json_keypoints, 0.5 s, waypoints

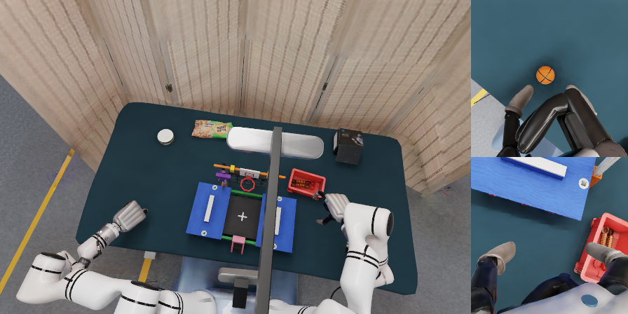R 374 -268 163, 9 40 -91, 97 17 17, 77, tips 13 80 138, 5 147 152, -8 77 94, -25 82 78, -43 75 77. L 302 440 63, 9 7 -99, 70 -71 2, 47, tips 22 90 125, 44 129 144, 34 76 79, 51 74 70, 61 80 51. Camera 14 26 1205, 46 3 -89, 10 -99 2
{"right": {"points": [362.3, -316.2, 272.1, 326.6, -276.3, 154.3, 420.7, -260.1, 171.1], "thumb": [12.9, 80.4, 137.8], "index": [5.2, 147.4, 151.8], "middle": [-8.0, 77.5, 94.0], "ring": [-24.7, 81.7, 77.5], "little": [-43.1, 75.4, 77.0]}, "left": {"points": [291.0, 431.6, 181.8, 325.1, 415.6, 63.0, 278.3, 463.5, 62.0], "thumb": [22.3, 89.6, 125.1], "index": [44.5, 129.1, 143.9], "middle": [34.2, 75.7, 78.8], "ring": [51.0, 74.5, 69.9], "little": [60.8, 80.4, 51.2]}}

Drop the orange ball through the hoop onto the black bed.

{"right": {"points": [362.2, -316.2, 272.2, 325.0, -276.7, 154.0, 422.1, -260.0, 171.4], "index": [5.2, 146.9, 151.9]}, "left": {"points": [299.2, 442.8, 138.2, 329.8, 427.1, 18.7, 283.4, 472.9, 18.6], "thumb": [22.3, 89.5, 125.2]}}
